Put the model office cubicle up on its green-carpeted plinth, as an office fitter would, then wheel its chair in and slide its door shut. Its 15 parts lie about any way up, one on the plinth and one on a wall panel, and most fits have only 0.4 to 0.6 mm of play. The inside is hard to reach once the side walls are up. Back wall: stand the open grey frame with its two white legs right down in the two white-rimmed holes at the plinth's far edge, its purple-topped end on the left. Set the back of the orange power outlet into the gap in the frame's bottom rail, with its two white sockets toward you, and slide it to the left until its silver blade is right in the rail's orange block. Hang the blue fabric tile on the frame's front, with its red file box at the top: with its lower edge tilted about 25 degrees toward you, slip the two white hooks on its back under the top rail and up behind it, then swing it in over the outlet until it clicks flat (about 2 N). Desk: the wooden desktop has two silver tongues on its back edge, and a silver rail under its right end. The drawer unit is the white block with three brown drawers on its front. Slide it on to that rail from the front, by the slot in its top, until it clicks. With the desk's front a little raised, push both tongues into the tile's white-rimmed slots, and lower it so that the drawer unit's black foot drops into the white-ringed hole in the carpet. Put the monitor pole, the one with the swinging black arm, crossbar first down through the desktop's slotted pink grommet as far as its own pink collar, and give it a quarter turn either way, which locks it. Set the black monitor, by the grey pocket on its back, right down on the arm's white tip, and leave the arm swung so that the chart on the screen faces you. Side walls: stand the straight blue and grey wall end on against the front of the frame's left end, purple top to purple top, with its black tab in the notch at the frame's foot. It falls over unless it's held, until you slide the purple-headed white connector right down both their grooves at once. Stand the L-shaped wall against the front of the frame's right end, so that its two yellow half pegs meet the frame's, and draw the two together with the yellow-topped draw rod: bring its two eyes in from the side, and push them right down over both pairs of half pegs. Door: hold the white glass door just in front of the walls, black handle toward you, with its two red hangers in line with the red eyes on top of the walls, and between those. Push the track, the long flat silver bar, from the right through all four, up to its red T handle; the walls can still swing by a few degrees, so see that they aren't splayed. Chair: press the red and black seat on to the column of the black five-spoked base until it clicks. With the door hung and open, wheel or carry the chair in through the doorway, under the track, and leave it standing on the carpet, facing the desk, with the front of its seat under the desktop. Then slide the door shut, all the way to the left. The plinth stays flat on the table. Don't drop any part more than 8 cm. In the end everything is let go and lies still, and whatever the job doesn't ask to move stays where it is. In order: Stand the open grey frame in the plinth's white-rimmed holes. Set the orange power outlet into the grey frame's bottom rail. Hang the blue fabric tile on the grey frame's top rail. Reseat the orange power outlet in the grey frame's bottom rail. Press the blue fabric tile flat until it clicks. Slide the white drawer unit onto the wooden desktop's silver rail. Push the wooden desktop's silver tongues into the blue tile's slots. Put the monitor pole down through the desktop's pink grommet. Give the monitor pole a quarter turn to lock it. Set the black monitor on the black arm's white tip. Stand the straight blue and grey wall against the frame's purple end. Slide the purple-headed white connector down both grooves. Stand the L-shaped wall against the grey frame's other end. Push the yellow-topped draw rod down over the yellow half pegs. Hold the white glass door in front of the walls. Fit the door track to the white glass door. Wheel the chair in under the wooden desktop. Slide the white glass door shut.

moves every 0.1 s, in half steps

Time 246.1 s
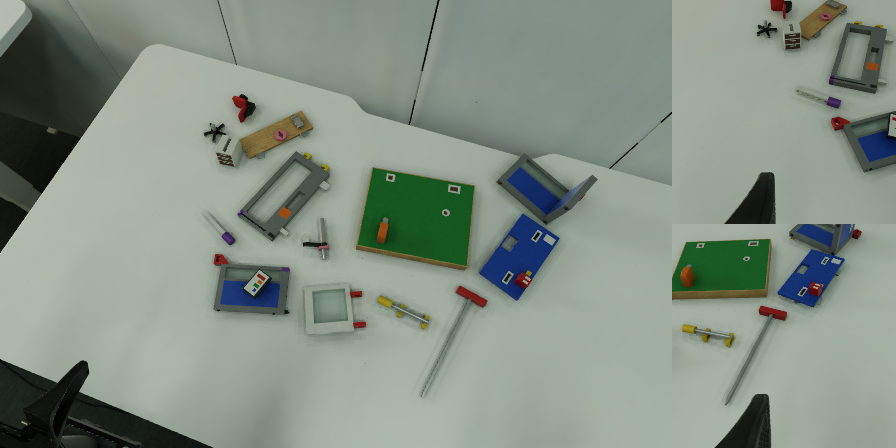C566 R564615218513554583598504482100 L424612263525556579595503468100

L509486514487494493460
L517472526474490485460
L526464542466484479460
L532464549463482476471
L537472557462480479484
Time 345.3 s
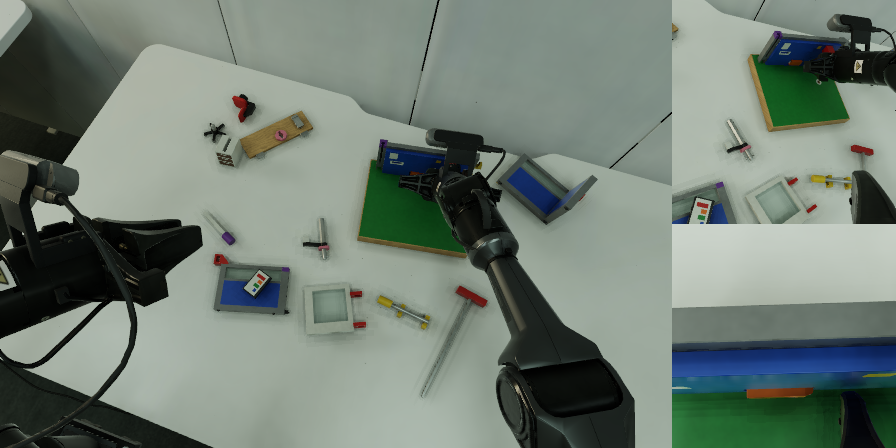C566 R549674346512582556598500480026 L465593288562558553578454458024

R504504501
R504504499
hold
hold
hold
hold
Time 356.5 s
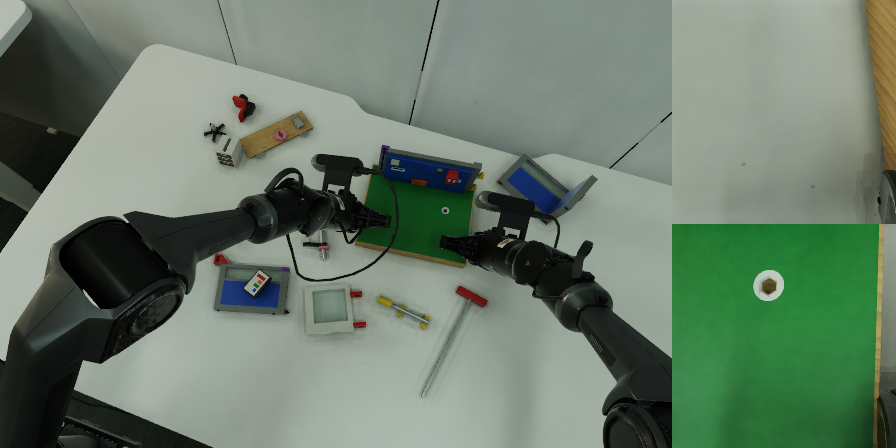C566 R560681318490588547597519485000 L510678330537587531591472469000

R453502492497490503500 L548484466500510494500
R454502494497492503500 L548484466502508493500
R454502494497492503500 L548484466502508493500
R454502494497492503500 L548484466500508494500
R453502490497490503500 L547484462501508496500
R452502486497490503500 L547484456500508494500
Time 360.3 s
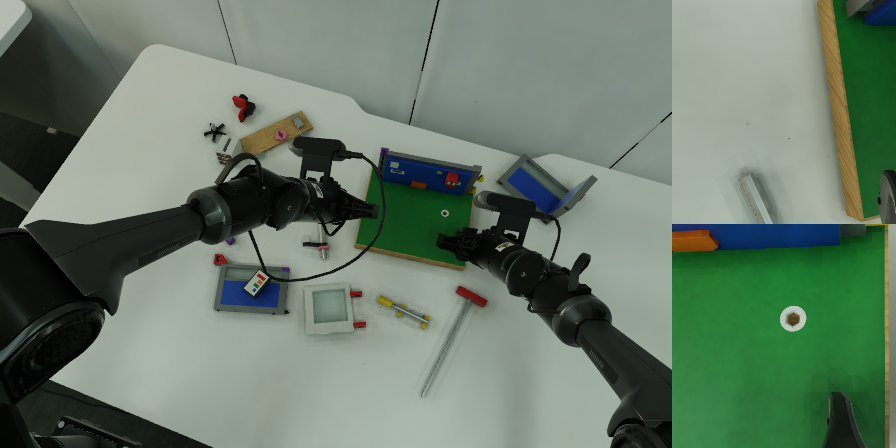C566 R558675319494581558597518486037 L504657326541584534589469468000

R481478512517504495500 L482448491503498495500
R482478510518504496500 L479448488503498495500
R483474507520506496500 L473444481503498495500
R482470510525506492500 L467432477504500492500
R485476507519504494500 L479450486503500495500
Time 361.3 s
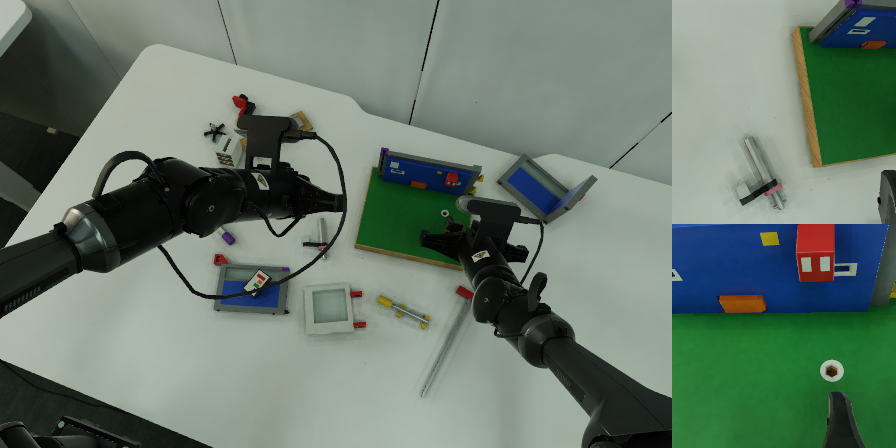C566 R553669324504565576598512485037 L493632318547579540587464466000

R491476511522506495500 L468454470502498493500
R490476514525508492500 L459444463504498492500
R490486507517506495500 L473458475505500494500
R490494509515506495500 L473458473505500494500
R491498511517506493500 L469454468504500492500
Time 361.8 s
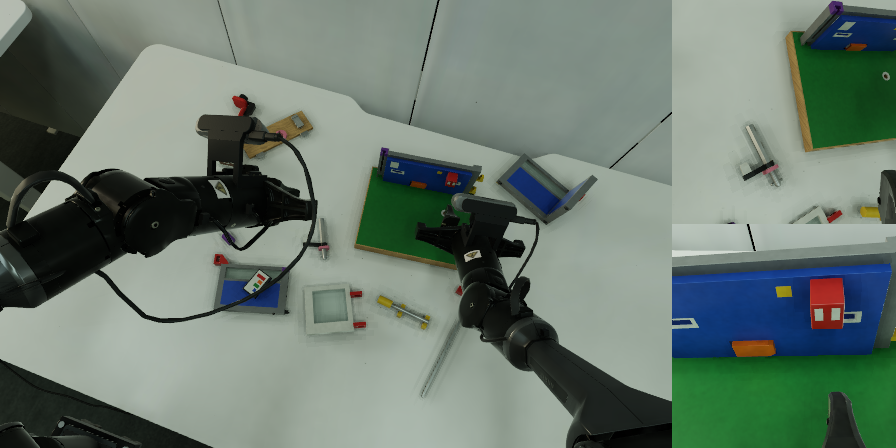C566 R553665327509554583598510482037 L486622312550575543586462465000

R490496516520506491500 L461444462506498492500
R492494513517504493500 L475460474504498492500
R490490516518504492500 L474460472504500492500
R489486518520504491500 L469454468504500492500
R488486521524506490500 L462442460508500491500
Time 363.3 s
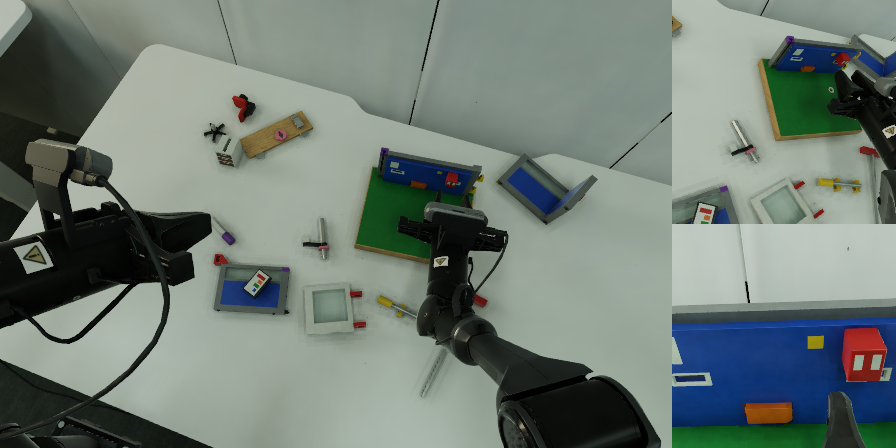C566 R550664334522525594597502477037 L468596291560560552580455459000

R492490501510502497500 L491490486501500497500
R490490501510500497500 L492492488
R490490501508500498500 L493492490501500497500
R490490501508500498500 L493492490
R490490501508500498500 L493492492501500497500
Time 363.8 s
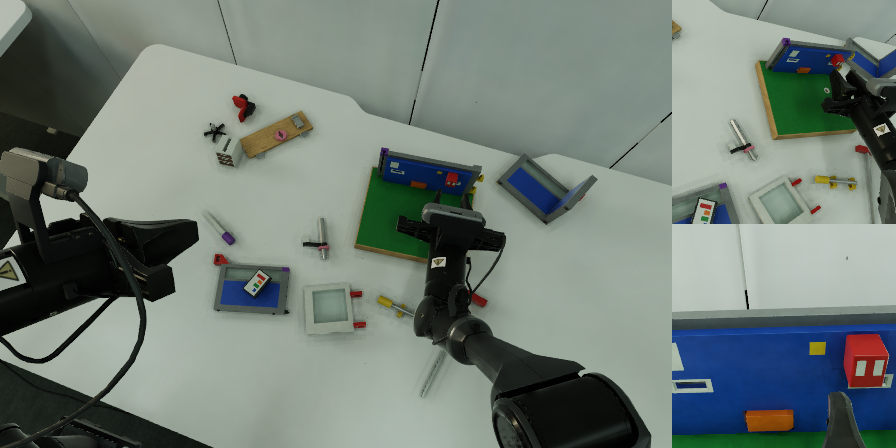C566 R550663335523521595597501476037 L465594289561558553579455458000

R489490499508500498500 L498496494
R491492499506500498500 L499498498
R491492499
R494494500
R497498499
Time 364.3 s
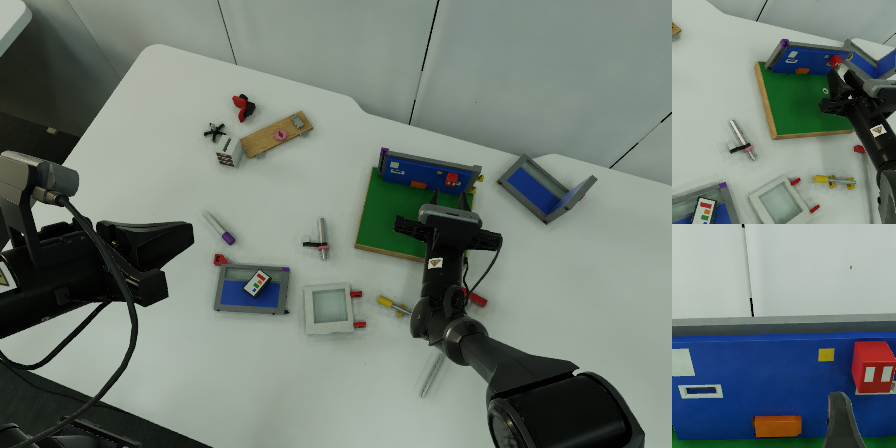C566 R548662335523519596597501477037 L465593288562558554579455458000

hold
hold
hold
hold
R503502510
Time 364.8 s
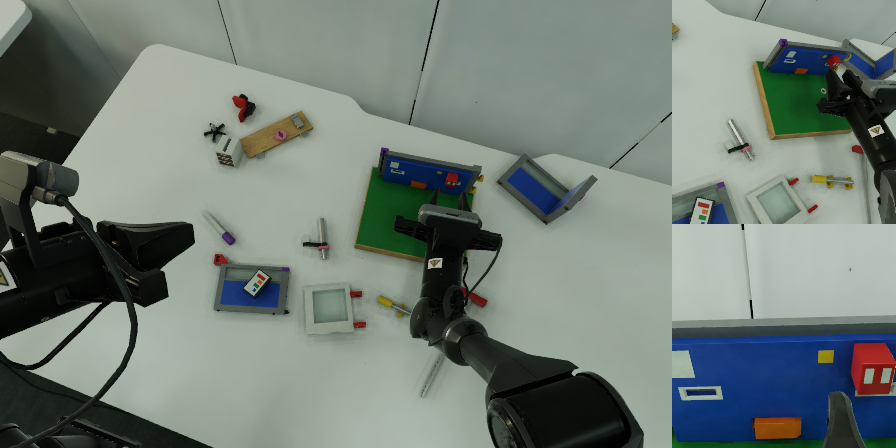C566 R548662335523518596597501476037 L465593288562558553579455458000

R505502517502500499500
R505502515
R507504517
R510504518
R510504518
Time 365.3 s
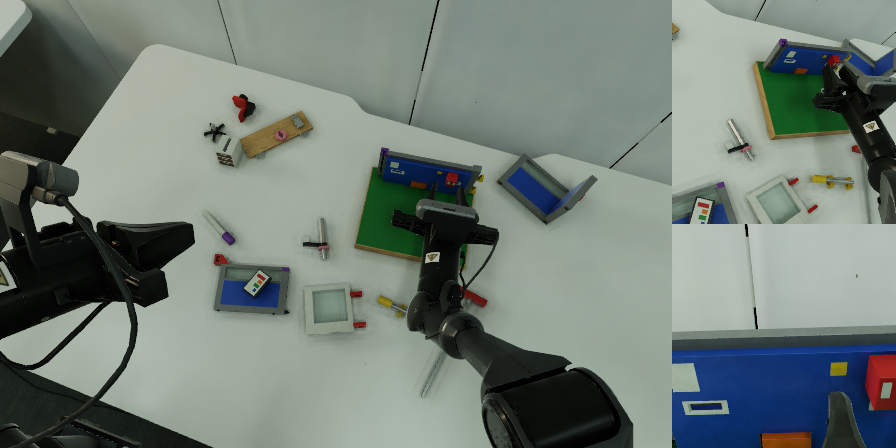C566 R548662338523516596597502476037 L465593288562558553579455458000

R510506520
R510506520
R510506520
R509506514
R507506508
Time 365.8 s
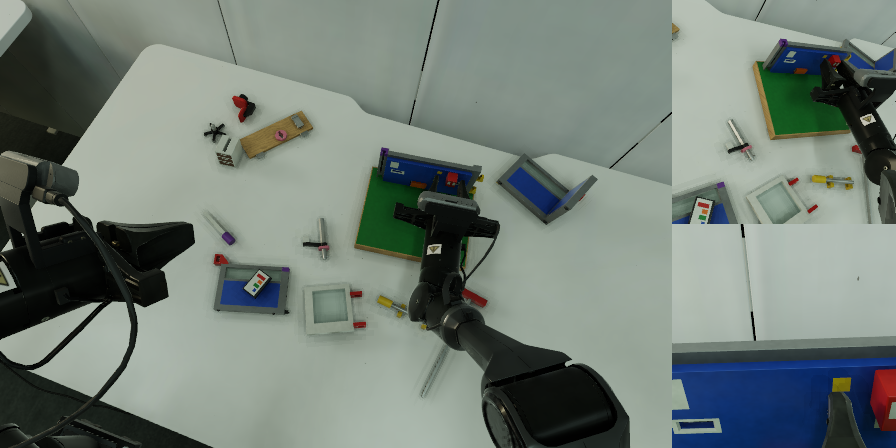C566 R549663341523516596597502476037 L465593288562558553579455458000

R506504505
R505504503
R505504503
R505502503
hold
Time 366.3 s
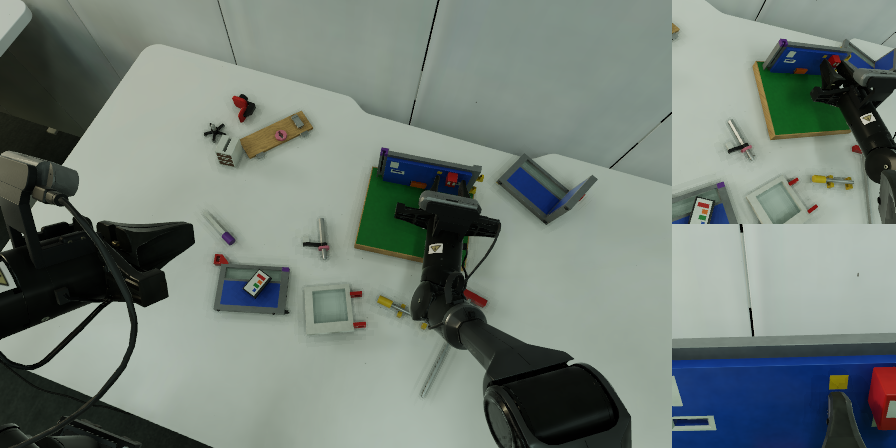C566 R549663341523517596597501476037 L465593288562558553579455458000

hold
hold
R500498500500500500463
R500498500500500500463
R500498500500500500478
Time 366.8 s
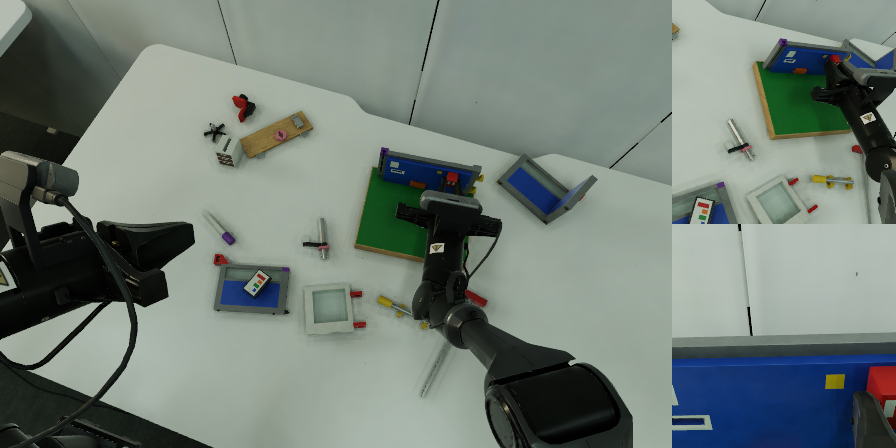C566 R550664341523518596597501477015 L465593288562558553579455458000

R500498500500500500485
R500500500500500500485
R498500501500500500485
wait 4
R502498499496500501490
R499498498492500502490
R499498498488500502490
R499498496486500502490
R500498494484500503490
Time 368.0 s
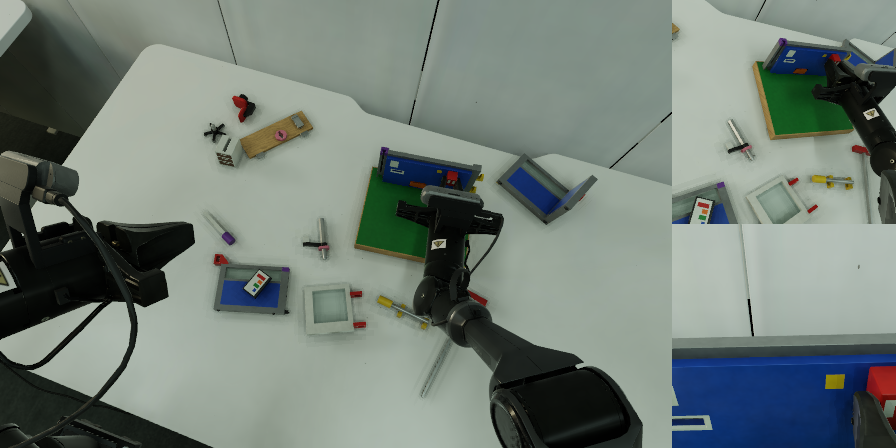C566 R550663341522523595597501477015 L465593288562558553579455458000

R500498494480500504490
R500498494478500505490
R500498494477500505490
R501498496484500503490
R501500496490500501490
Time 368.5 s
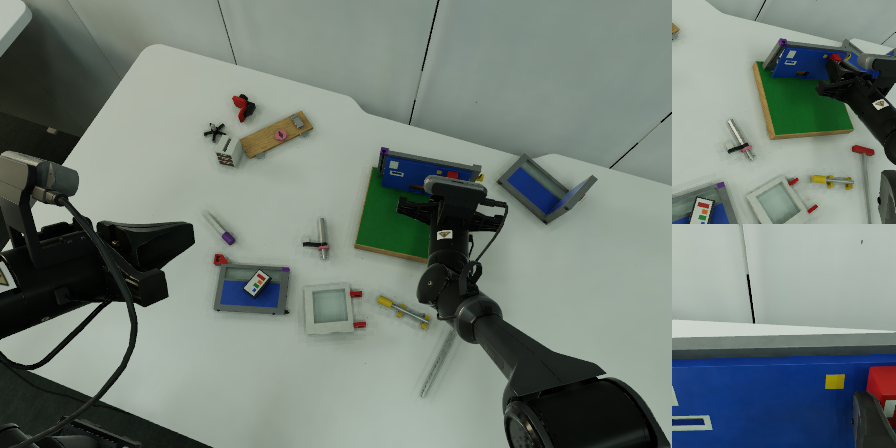C566 R549663340521536591597501477015 L465593288562558553579455458000

R501500497
hold
hold
hold
R499498498492500502490
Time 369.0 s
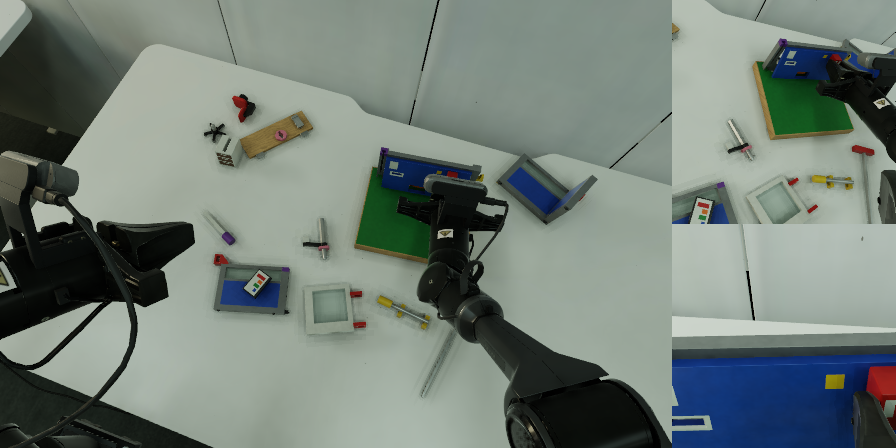C566 R549663340521538590597500477015 L465593288562558553579455458000

R499498498487500504490
R499498496478500505490
R499496496477500505490
R502492499481502506490
R503492501483502505490
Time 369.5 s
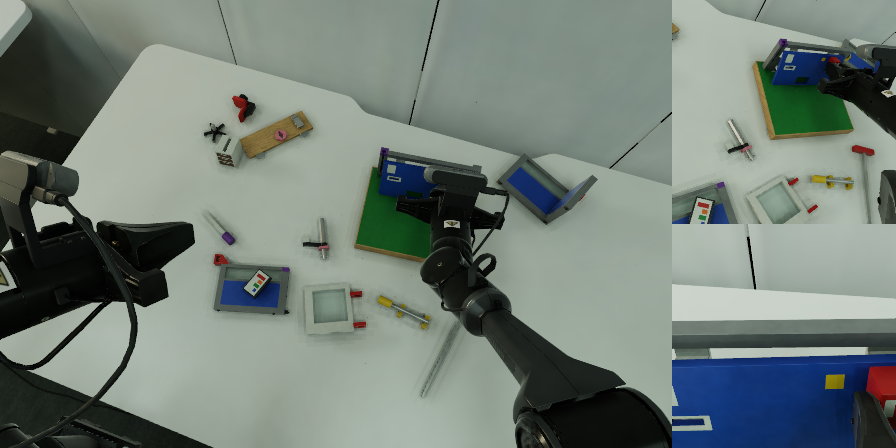C566 R548664339520551584597500477015 L465593288562558553579455458000

R503494501489502504490
R503496501490502503490
R503496503492502502490
R503496503492500502490
R502496499489500504490
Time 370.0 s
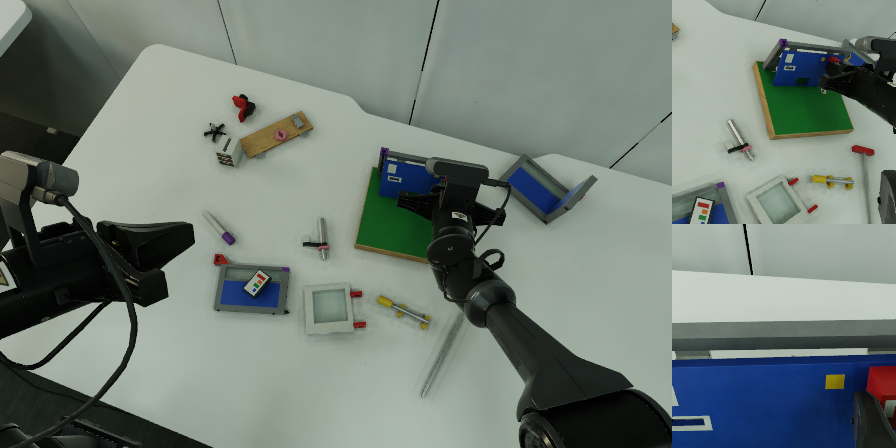C566 R549664339519558579597500477015 L465593288562558553579455458000

R501496496487500504490
R499498492487500504490
R496500489487500504490
R496498489492500502490
R496498487
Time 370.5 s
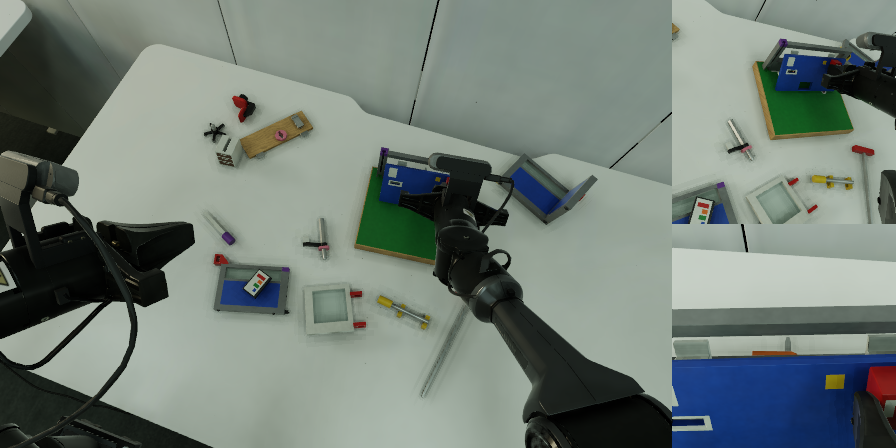C566 R549664337519565574597499476015 L465593288562558553579455458000

R496496487
R498496486
R497496490
R496496493
R495496497
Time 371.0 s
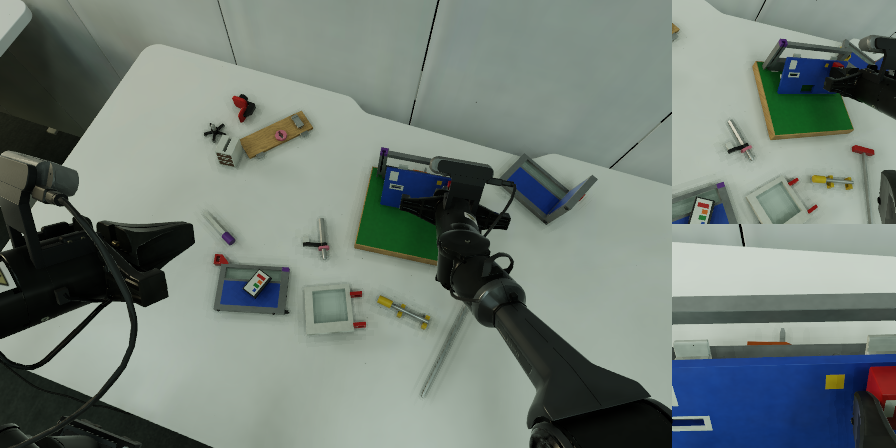C566 R549664335519565574597499476015 L465593288562558553579454458000

R495496497
R493496498
R495496497
R495496497
R496498499
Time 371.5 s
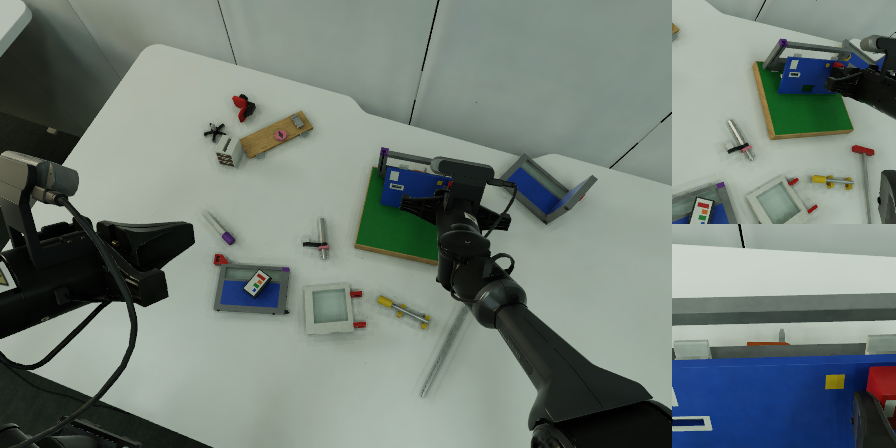C566 R549663335519565574597499476015 L465593288562558553579454458000

R494500500
R496500499
hold
hold
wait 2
R498498494 L524494517505502494540
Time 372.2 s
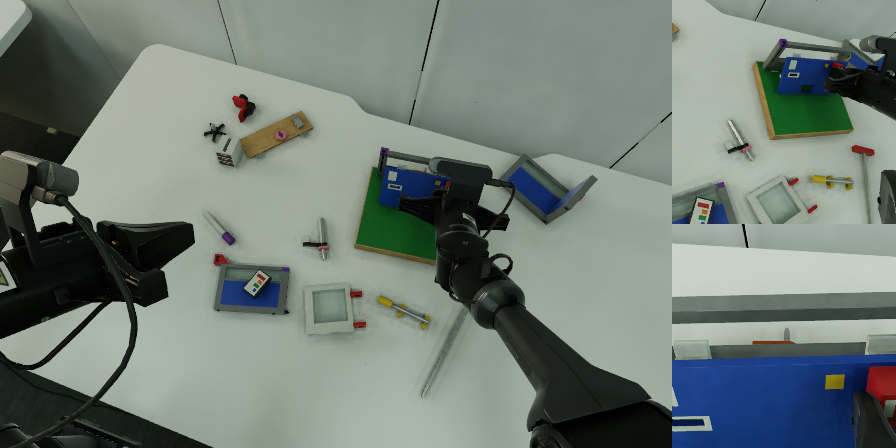C566 R549663335519565574597500476015 L465593288562557554578454458006

R498494488503500501490 L548486533508504491540
R496490482 L567478546511508488532
R496492489 L553484534508506491512
R500488487 L555488533508506491500
R503484484502500499490 L562490537508504491500
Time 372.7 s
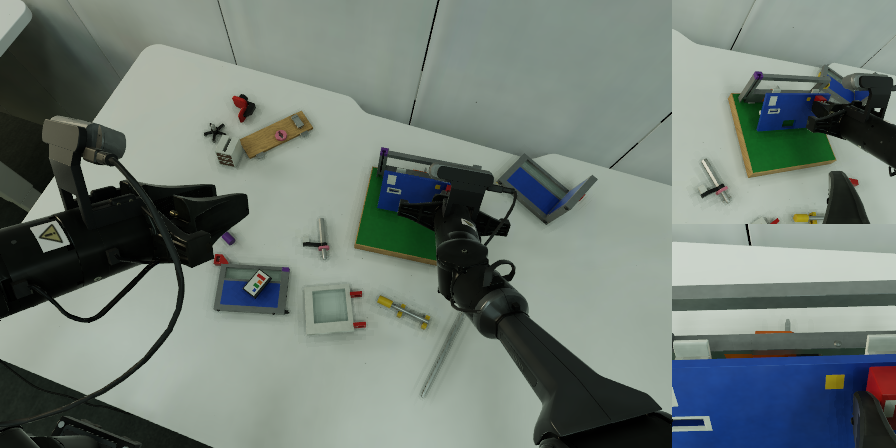C566 R548662332518564575597501476015 L476590296567550555574452453043

R506480479 L573488544509506489500
R506484486504500499490 L555492533508504491500
R513480481503500497490 L555496533508502493500
R521472474505500494490 L562500537508502493500
R528464470505500494490 L573502544510500491500
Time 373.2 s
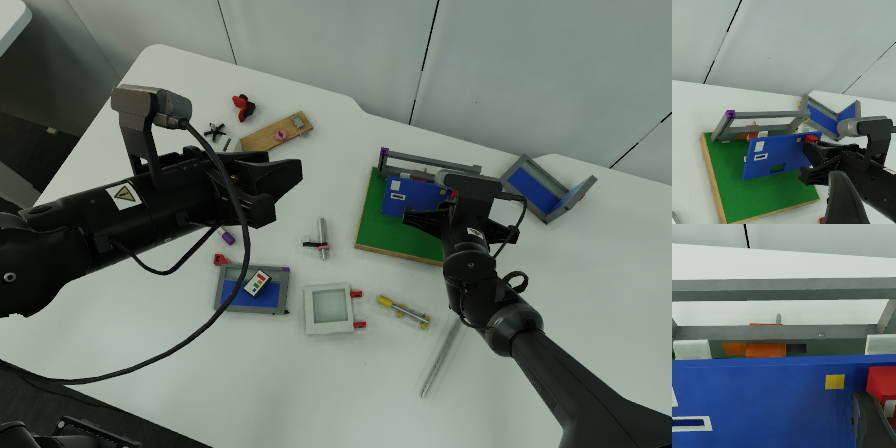C566 R549657327517563576598500478015 L488589305571543556571451449043

R527472479505500494490 L554502531506500494500
R537466471506502494490 L554506531506498494500
R546460458506502492490 L561512533509498495500
R555452449505502490490 L572516540511496494500
R545460465506502492490 L553514529507498496500
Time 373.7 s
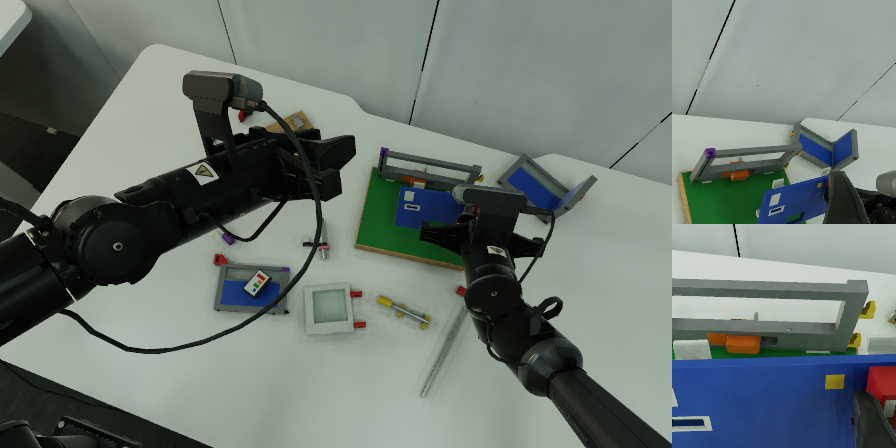C566 R554649319517560578598497481015 L501592313571537560570451448043

R544462461506500492490 L553520527508496498500
R545464450506500492490 L558526530508494498500
R550460438505500490490 L567534533510492499500
R539470456504500492490 L550526524508494499500
R540472454506500492490 L546532521509494501500
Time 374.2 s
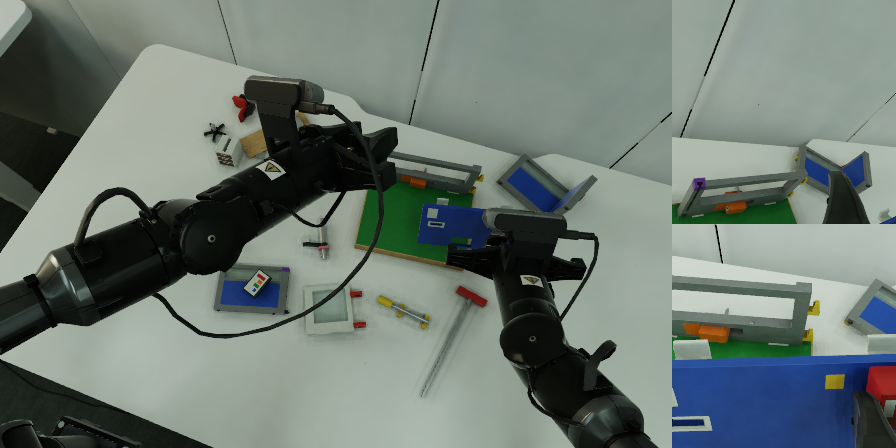C566 R560641309518556581598493483015 L512598320568533565572453449043

R541474445506498492490 L551540522509492501500
R546470433506496492490 L558550524509490503500
R537476452504498492490 L543540516508492504500
R537480452503498491490 L539544511508490506500
R541482443501496489490 L541552510511488507500
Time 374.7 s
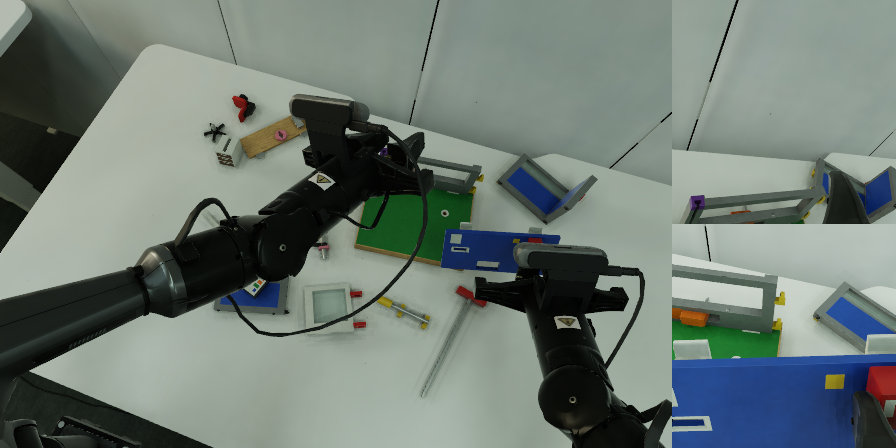C566 R567636297518553583598487487015 L521608324563531571576458451043

R547482430501494489490 L546564513511486509500
R537488451501496491490 L533550506508490506500
R532494448499496492490 L528552504507490508500
R533496437498496488490 L527558500510488512500
R537498423498496486490 L531572499513486515500
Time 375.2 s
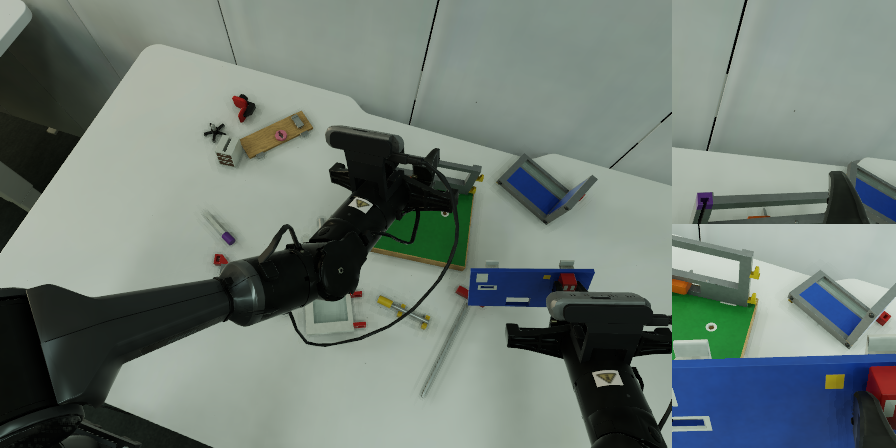C566 R574633284517551584598480492015 L528621326553530579583466457043

R529500445499498490490 L524556497508490512500
R519502473 L518558492508490512500
R511500494 L516560491511488513500
R511500501 L517574488514486517500
R511500501 L513558489509490514500
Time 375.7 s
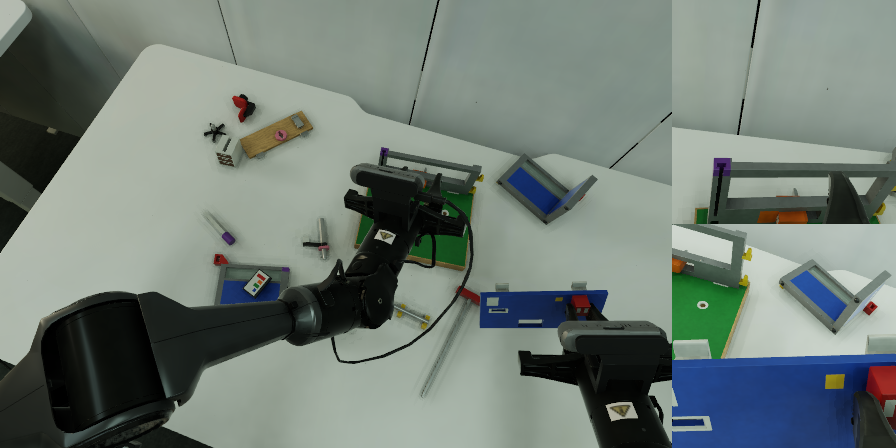C566 R576633279518551584597477494015 L532636326543530585590478463043

R511500501 L513560496509490514500
R506500500 L514562504509490516500
R504500501 L517574507510488518500
L513558502507492515500
L514554512506494513500
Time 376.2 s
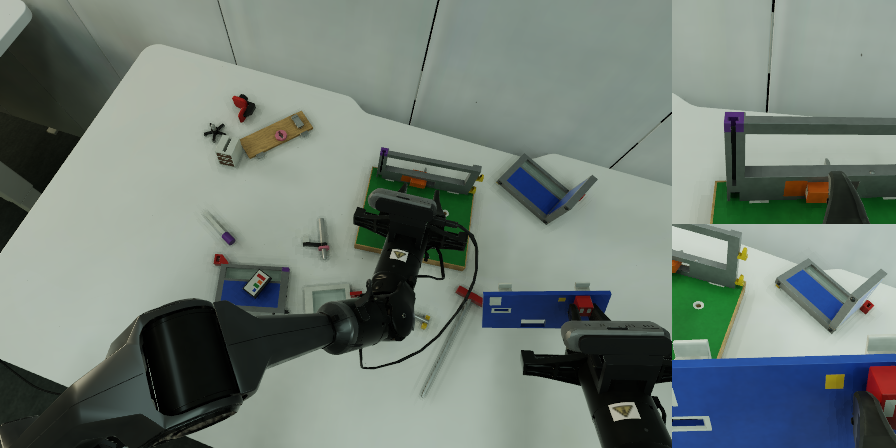C566 R576633278518551584597477493015 L534650327532529590595490469043

L516556524506494511500
L517560533506494511500
L510552526503494510500
L503544524502496508500
L501536523502496506500
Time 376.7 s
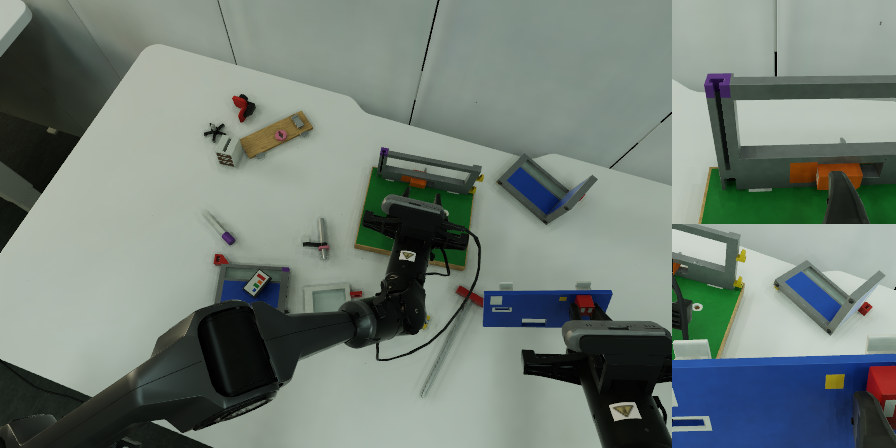C566 R577633279519551584597477492015 L537662332527528592596497472043

L502532520502496506500
L501530516502498506500
L500524513
L501518510501498504500
L503514510
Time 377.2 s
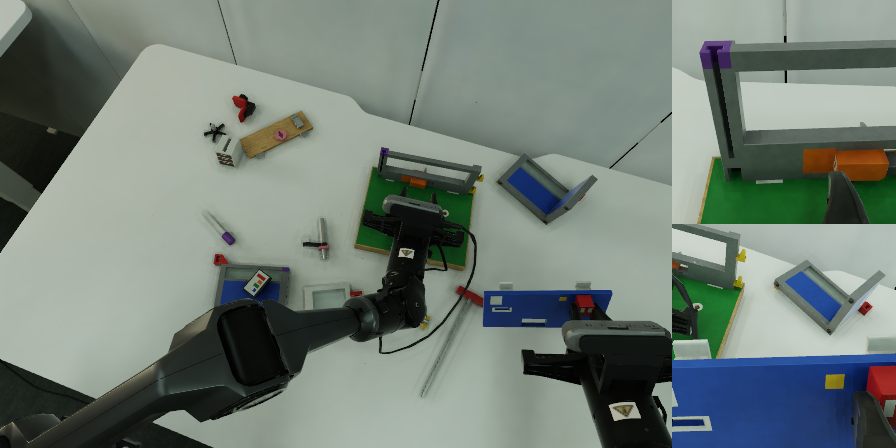C566 R577633279519551584597477492015 L537668335524529593597500475043

L502512508
L501512508
L501514508501500502500
L502510506
L503504503
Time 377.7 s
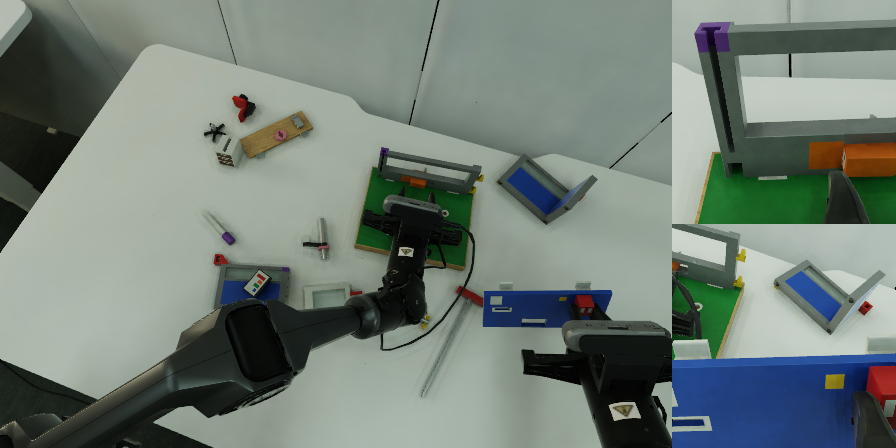C566 R577633279519551584597477492015 L537670337523528593597501475043

hold
hold
hold
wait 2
L504502507502502499500
L505506515504504499500
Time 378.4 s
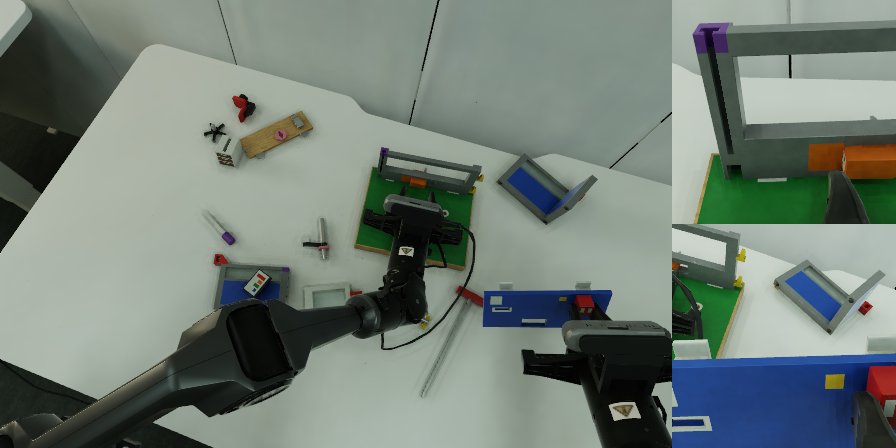C566 R577633279519551584597477492015 L537671338523528593597501475043

L505506515
L505506517
L509506514
L512504513
L512504513
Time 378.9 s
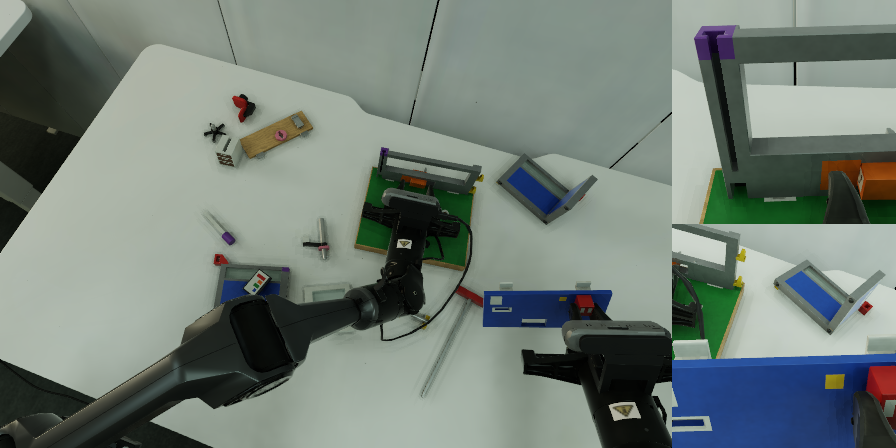C566 R577633279519551584597477492015 L537671342523526594597501476043

L512506513
L510508512
L506508506
L505508503
L504506501
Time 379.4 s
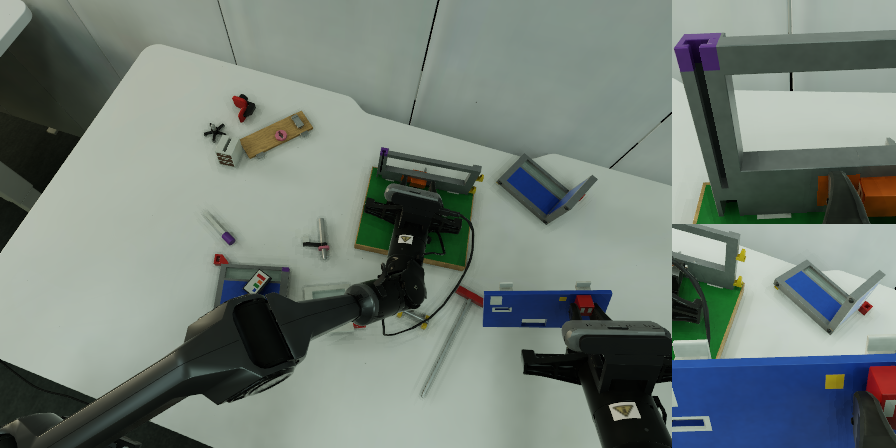C566 R577633279519551584597477492015 L538672343524526594597502475043

L504504499
L504504499
L505504496
L503504497
hold
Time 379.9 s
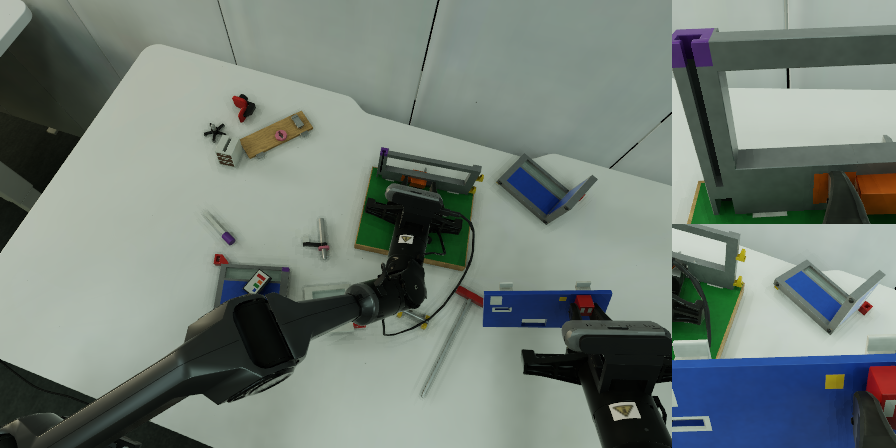C566 R577633279519551584597477492016 L539672343525526593597501474043

hold
L500500500500500500460
L500500500500500500460
L500500500500500500472
L500500500500500500474
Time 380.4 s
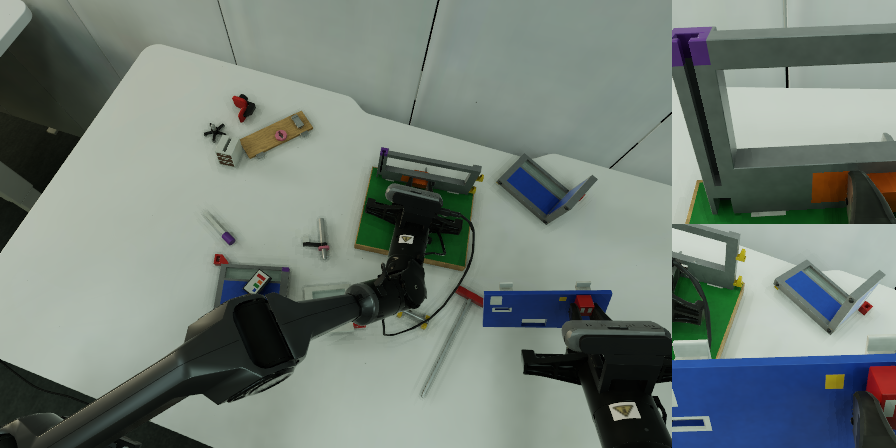C566 R577633279519551584597477492016 L539672343525527593597501474027

L500500500500500500474
L500500500500500500474
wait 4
L501500496
L501498491498498501490
L501498489
L500498487496498501490
L500498481
L498500475
L497500471
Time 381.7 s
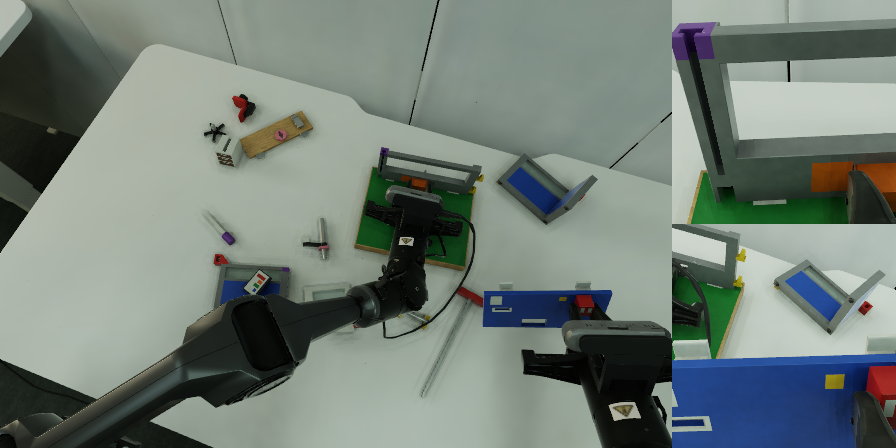C566 R577633279519551584597477492016 L538672341524528593597501475027

L497500470
L497500471
L498500473
L498500473
L497498476
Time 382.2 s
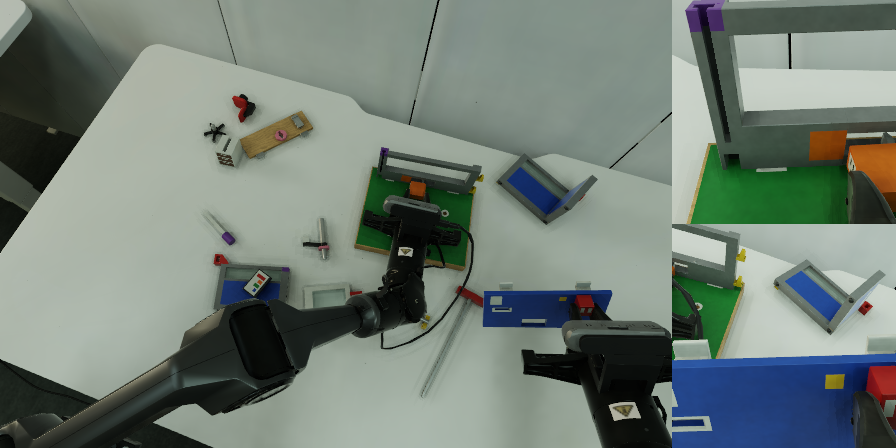C566 R577633279519551584597477492016 L537673337523529593597501475027

L500494481
L500494481
L498494480
L499494484
L501488489
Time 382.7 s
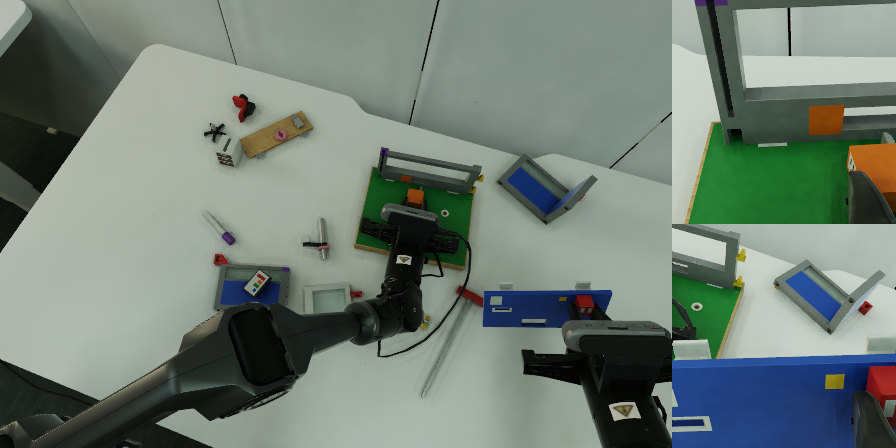C566 R577633279519551584597477492016 L536674334523530592597502475027

L505484494
L503486495
L503486495
L503484495
L503486497
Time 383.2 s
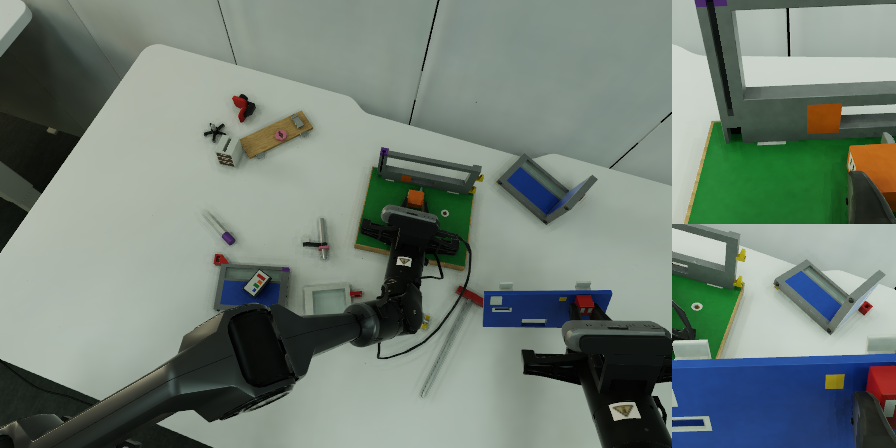C566 R577633279519551584597477492016 L536674334524530593597502475027

L504488499
L503492501
L501496502
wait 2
L492496488500498500490
L485494473500496500490
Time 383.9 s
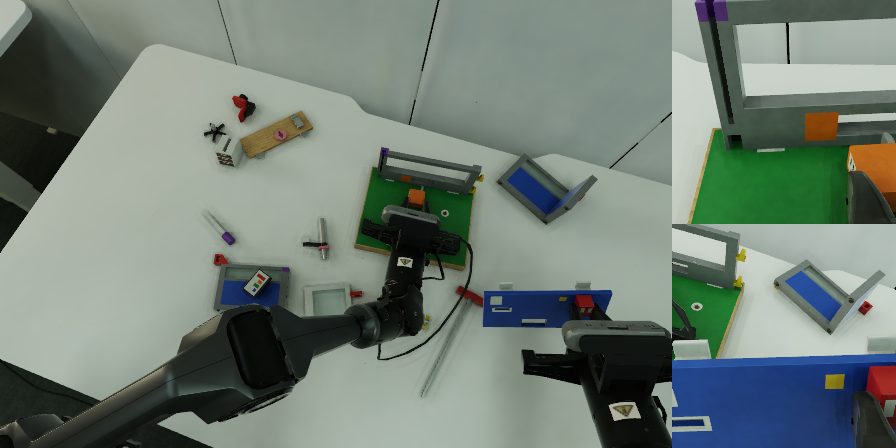C566 R577633279519551584597477492016 L536672333523528593597502475027

L479496460
L478500457500496500490
L474506458499494498490
L475508462499494498490
L479508473
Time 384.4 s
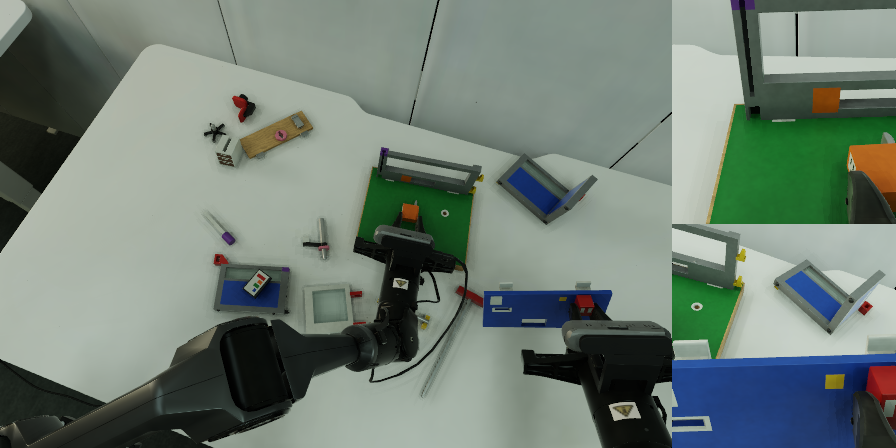C566 R577633279519551584597477492016 L532671325522527594597501477027

L480508477
L481508481498494501490
L482510483
L484510482
L484510484
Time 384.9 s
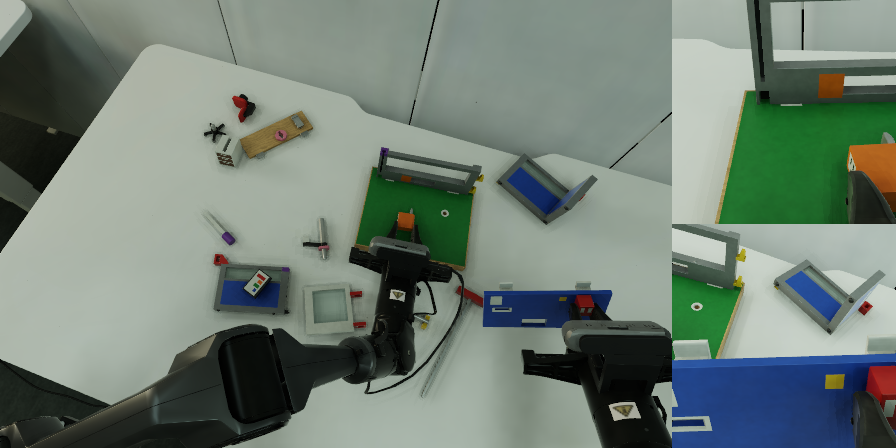C566 R577633279519551584597477492016 L530671321520527594598501479027

L486514490
L490520495
L491520499
L491518499
L491518499
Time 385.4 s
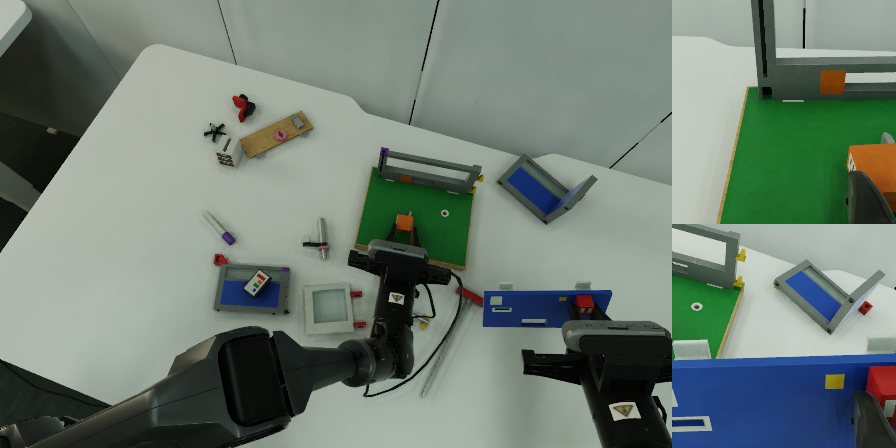C566 R577633279519551584597477492016 L530671320520527594598501479027

L491518499
L491518499
L491518499
L491518499
L494514500
L496508499
hold
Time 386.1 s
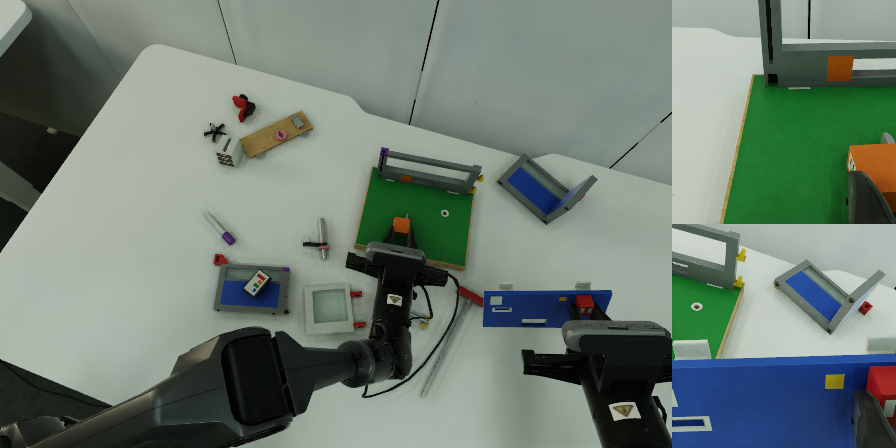C566 R577633279519551584597477492016 L529673320519528594598501480027

hold
hold
L500500500500498500522
L500500500500498500522
L500500500500500500517
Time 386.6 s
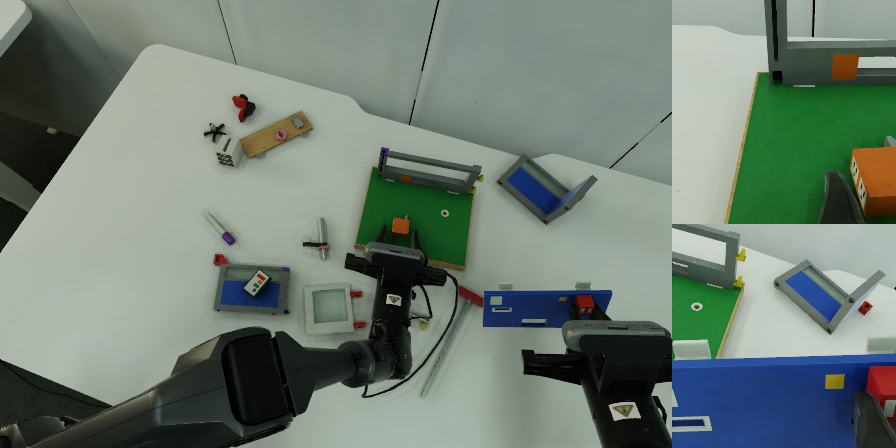C566 R577633279519551584597477492016 L528674320518528594598501481047

L504498499
L504498499
L504498501
L504498501
L501494485
L499490469
L497484457
